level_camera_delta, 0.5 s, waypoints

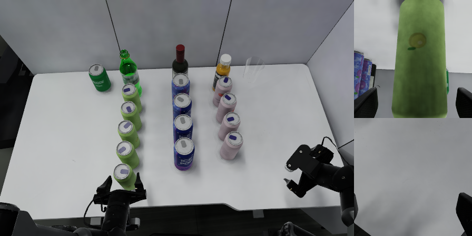R 360 723 208, -6 90 42, 64 -30 71, 99. L -163 750 180, -4 56 83, -100 3 -8, 79. Camera 870, 0 89 46, 100 0 0

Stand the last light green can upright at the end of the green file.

R500500500500500500501 L503454479481483465520
